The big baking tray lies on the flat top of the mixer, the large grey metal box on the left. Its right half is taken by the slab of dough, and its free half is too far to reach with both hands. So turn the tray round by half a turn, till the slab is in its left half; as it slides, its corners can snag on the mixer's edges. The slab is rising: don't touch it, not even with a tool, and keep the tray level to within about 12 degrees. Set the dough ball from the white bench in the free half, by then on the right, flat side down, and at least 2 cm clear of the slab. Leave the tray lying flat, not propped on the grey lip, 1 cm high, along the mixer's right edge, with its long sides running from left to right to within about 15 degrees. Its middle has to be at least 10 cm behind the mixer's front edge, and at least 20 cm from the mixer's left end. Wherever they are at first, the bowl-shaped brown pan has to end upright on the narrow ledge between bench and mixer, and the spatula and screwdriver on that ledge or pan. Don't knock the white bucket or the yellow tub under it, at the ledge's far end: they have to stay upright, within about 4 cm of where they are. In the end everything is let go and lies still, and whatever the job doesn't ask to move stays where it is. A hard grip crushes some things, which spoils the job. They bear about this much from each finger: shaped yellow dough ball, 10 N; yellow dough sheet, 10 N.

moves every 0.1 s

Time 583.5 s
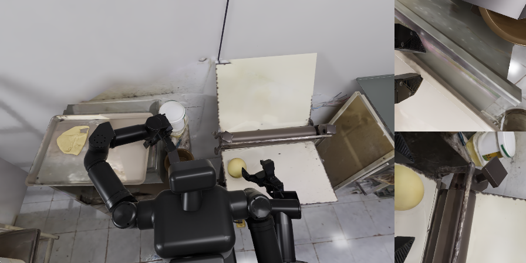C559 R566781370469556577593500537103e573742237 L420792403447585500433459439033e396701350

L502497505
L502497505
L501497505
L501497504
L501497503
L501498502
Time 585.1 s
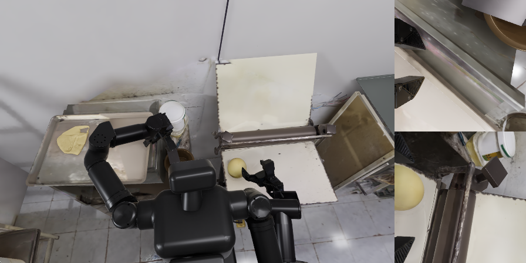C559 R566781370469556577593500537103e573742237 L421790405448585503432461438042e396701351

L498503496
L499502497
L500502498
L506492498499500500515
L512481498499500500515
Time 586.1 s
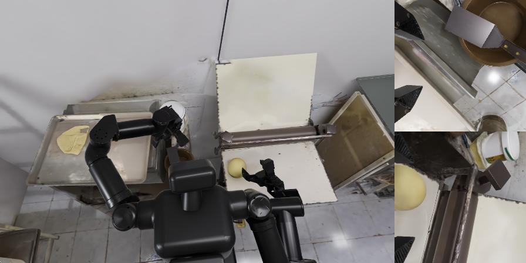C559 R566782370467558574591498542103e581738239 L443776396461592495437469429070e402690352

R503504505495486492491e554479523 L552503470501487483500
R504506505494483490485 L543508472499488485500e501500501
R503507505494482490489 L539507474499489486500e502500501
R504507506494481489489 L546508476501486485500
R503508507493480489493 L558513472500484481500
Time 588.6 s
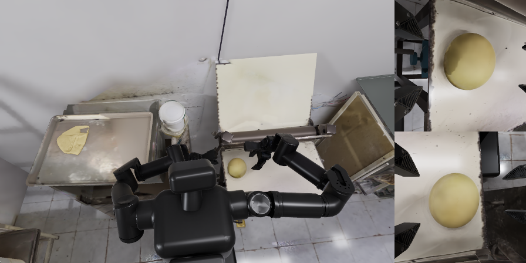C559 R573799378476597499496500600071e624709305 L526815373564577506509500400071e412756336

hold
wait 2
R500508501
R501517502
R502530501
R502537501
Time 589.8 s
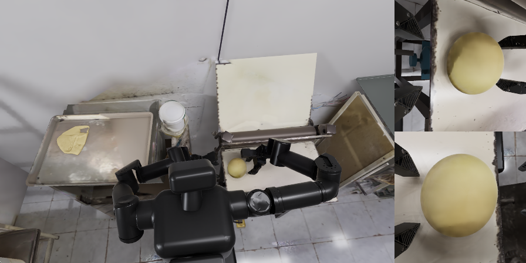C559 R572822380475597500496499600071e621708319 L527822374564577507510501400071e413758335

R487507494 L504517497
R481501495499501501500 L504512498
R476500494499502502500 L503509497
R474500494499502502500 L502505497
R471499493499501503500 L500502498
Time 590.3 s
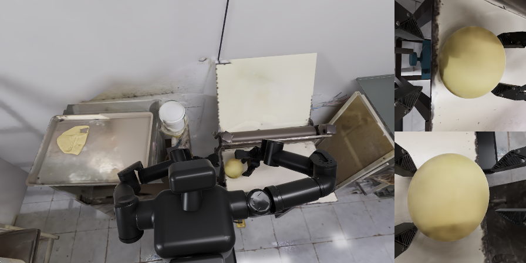C559 R562824378473596500500500600071e620708323 L529826373564577507510500400071e415759334

R479499495
R487499497
R494499498
R496499499
R498499499
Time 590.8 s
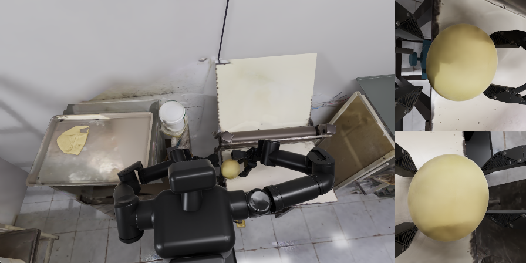C559 R558824377472596500500500600071e619708326 L529826373564577506509500400071e415759334

R498499499
R498499499
R498500499
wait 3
L503500501
R498500499 L506500501
R497500499 L510500502
R497500500 L510499503
R497500500 L508499503
R497500500 L506499503
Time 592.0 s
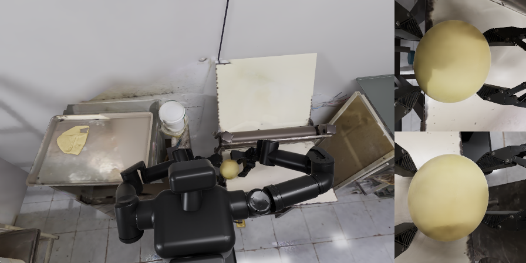C559 R557824376472596499499501600071e619708326 L532827373564577506509500400071e418760335

R497500500 L506498503
R496500500 L506497502
R496495500 L506491502
R495490499 L506486502
R493484499 L507479502
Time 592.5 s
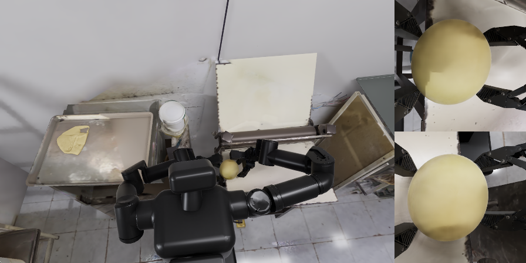C559 R556822376473596499500501600071e619708326 L532826373562578505510499400072e419759336

R492481500 L507474503
R488478497 L504470500
R484475494 L501467497502500497500
R483476493 L500468496502500497500
R483478493 L501470497502500497500e492492504
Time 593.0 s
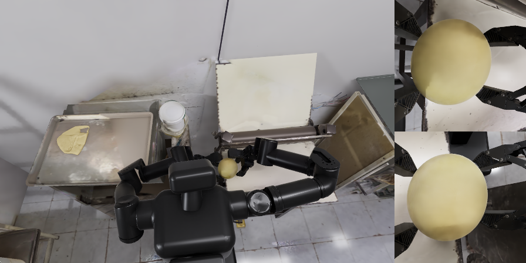C559 R552813373474597499501501600071e620706323 L529817370561579506511499401072e416758336

R486484494 L504476498501501497500e494493505
R488488496 L505480501502501497500
R491493497 L508484501502501496500
R493496497 L509487501502501496500
R493497497 L510488501501501497500
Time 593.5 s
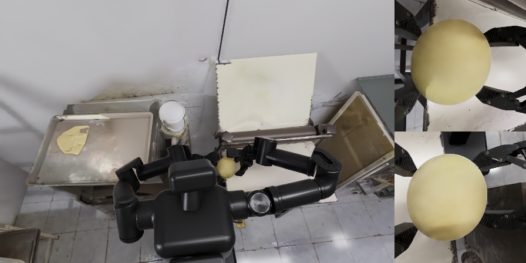C559 R551809373474596500501500600071e620706322 L527814370561579506511499401072e414756337

R493498497 L511489501501501497500
R493498497 L511489501501501497500
R494498497 L511488501501501496500
R494498497 L511488501501501496500
R494498497 L511488501502501496500
R494498498 L511488501502501497500
R494498498 L511488501501501497500
R494498497 L511489501501501496500
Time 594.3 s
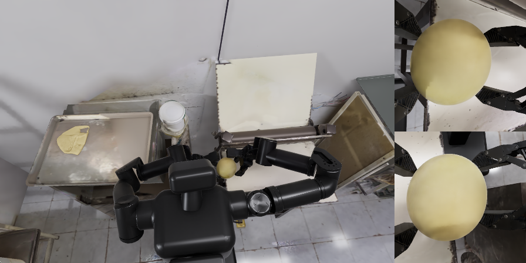C559 R550809373473596500501500600071e620706322 L527814370561579506511499401072e414756337

R494498497 L511489501501501496500
R494498497 L511488501502501496500
R494498497 L511489501502501497500
R494498497 L511489501501501497500
R492497497 L509487501501501497500
R489496497 L506486500501501497500
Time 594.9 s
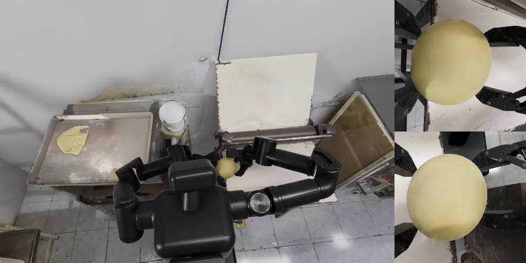C559 R550809373473596500501500600071e620706322 L526814370561579506511499401072e413756337

R484493496500499504500 L501483500502501497500
R480491496500499505500 L497481499502501497500
R471486495500498506500 L488477498502501497500
R464483494501498506500 L481474498501501497500
R455478493501498507500 L472471496
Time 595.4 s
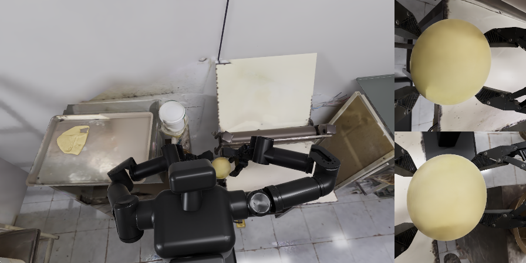C559 R539805371467594500502501600072e619705326 L516809368560580505511498401073e404753334

R449476492501498508500 L467468495502501498500
R446474492501497509500 L463467495
R446473491501497509500 L462467494502501499500
R445473491501497509500 L462467494
R445473491501498510500 L462468494502501499500e461467483
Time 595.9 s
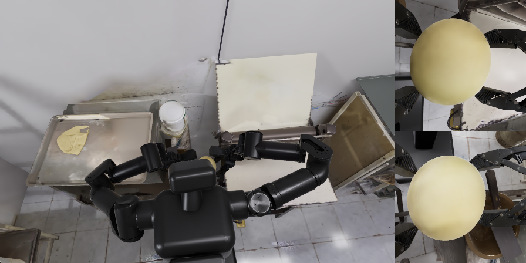C559 R516794367456590500502501600072e613701337 L494798364558581505511498401073e386743326

R445474492501498511500 L461469494e462464480
R444473493501498511500 L460469496502501500500
R443475494501498511500 L459472497
R442476497501498512500 L458474499502501500500
R441478498501498512500 L456476501
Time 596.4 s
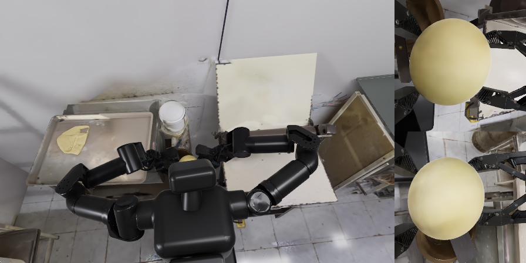C559 R492785364443582500501501600072e604700349 L470787361556583505511498401073e369726312

R441479500501499512500 L456478502503501500500
R440482501501499511500 L455482504
R440484502500499511500 L455485505502501500500
R440486504500498511500 L454488506501501500500
R440487505500499511500 L454490507501501501500
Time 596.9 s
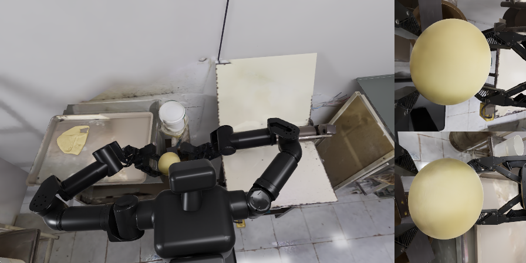C559 R466780366431572500501500600073e589704361 L444781364554584506511500401073e362710294

R440489507500499510500 L454494509
R440490509500499510500 L454496510
R440491510500499509500 L454498510500500500500
R440491510500499508500 L454499511
R441491511501499508500 L454499512
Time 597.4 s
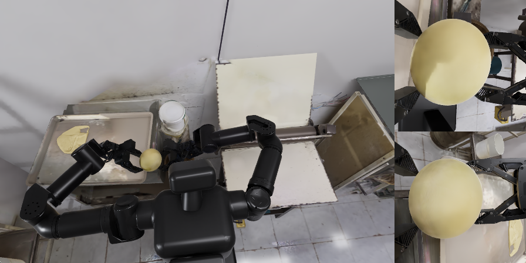C559 R440780372424564500500501600073e569710369 L419780369552585506510501401073e361704286

R441490511501499507500 L454500511
R441490511500499506500 L455500511500500500500
R441490511500500505500 L455500512
R445492511501500504500 L458502512
R448495511 L461505512
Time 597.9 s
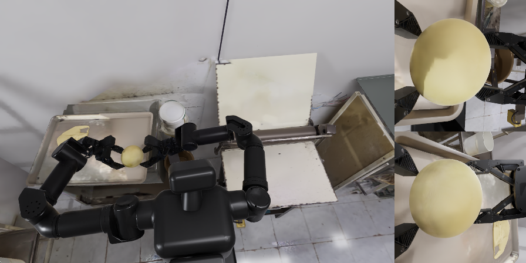C559 R414781377421561499500501600073e548715372 L394780374551586506511501401073e361705287

R459503508 L472513508
R470509505 L483519505
R481514501 L494523502
R486515500 L499523500
R490510500e494518495 L503518500
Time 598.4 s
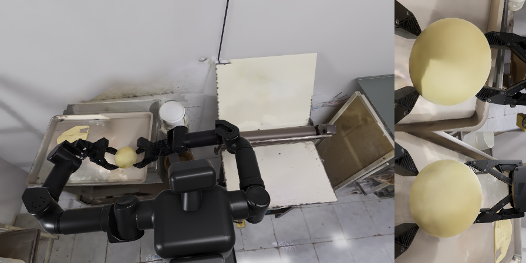C559 R405789379420561499499500600073e536720370 L384789376551586506512501401073e361709290

R492504500e496515495 L505512500
R493497500 L506505501
R494494501 L507501501
R495492501 L507500502
R495492501 L507499502
R495492501 L508499501
R495492501 L508499501
R495492501 L507499501
R495492501 L507499501
R495493501 L507502501
R496495501 L507504501
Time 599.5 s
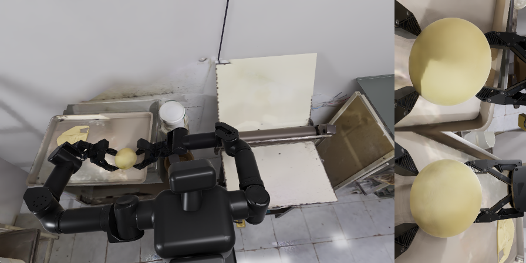C559 R404792378420561499500500600073e536724369 L384792375551586506512500401073e361710291

R497494501500500502507 L505503501500502498506
R498492501500500502507 L504501501500502498506
R499491502500500502513 L503500501500501499512
R501493503501500501510 L501499501500500499509
R502494503501500501514e505505499 L499498501501500499514
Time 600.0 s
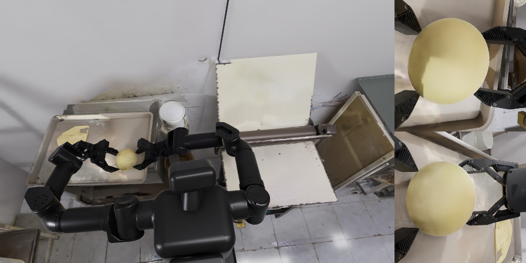C559 R404790378419559499499500600086e537724369 L384793375552585505510500400085e361711292

R502496503501500500510e505507499 L498497501501500499510
R509492503500501500514 L492490501500500500514
R516485504500501500510 L485484500500500500510
R525471506500501500509 L475468502501499500509
R531460508501500500505 L468458501501499500505
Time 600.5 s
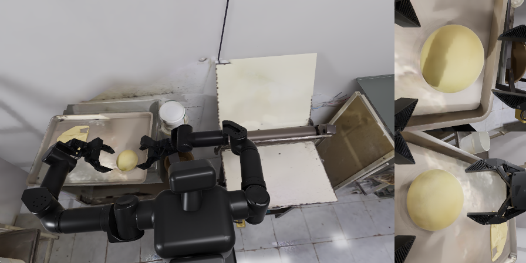C559 R411781378419559498499502600101e545722370 L378785374553585503509498400101e361710291

R531456509 L467454503
R530458509 L470457503
R521471507 L479469504
R513482507 L487480505
R506494503 L495491503
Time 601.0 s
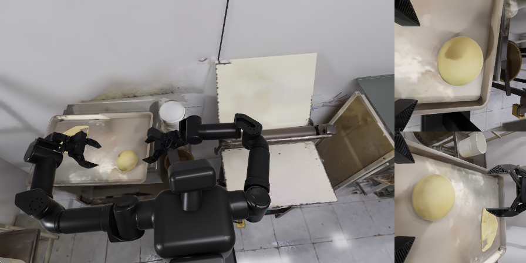C559 R421766379419558499499500600103e556714372 L367770374553585504510499400103e361708291

R503498503 L499496503
R502501503 L500498502
R502501504 L500498502
R502501504 L500498502
R502501504 L500498502
R501501503 L500499502
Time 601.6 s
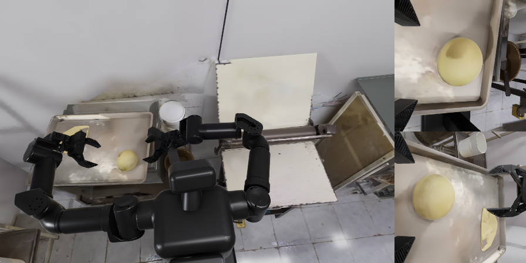C559 R421766379419558499499500600103e557713372 L367769374553585505510499400103e361708291

R501501503
hold
hold
hold
hold
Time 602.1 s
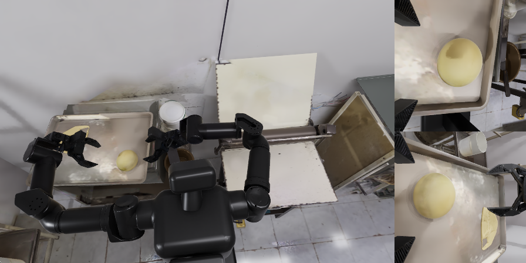C559 R422766380419559499499500600103e557713372 L367769374553585505510500400103e361708292

hold
hold
hold
hold
hold
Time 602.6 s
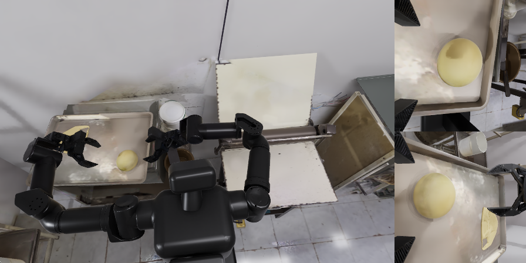C559 R422766380419559499499500600103e557713372 L367769374553585505510500400103e361708292

hold
hold
hold
hold
hold
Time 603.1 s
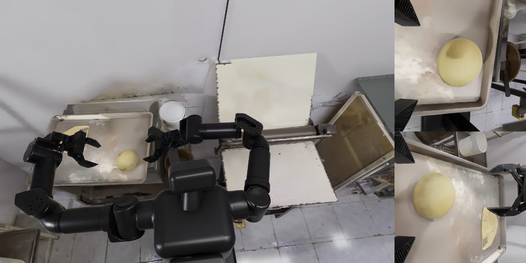C559 R422766380419559499499500600103e557713372 L367769374553585505510500400103e361708292

done
